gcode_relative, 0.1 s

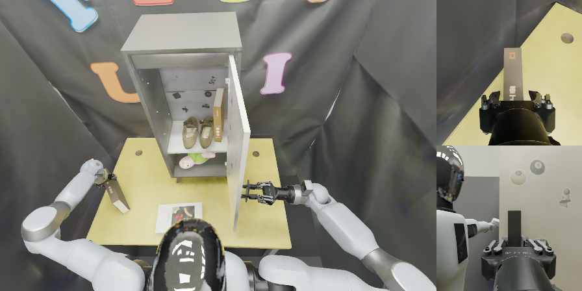R 290 -144 525, 0 99 17, 100 0 0, 30. L 542 636 137, 29 21 -93, 59 -81 0, 69. Camera -71 -62 1250, 63 2 -78, 0 -100 -2

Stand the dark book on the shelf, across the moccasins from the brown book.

T1 G91 G1 X0.0 Y0.0 Z0.0 A0.0 B0.0 C0.0 S0.0
T2 G91 G1 X2.9 Y1.5 Z-6.7 A0.0 B0.0 C0.0 S66.2
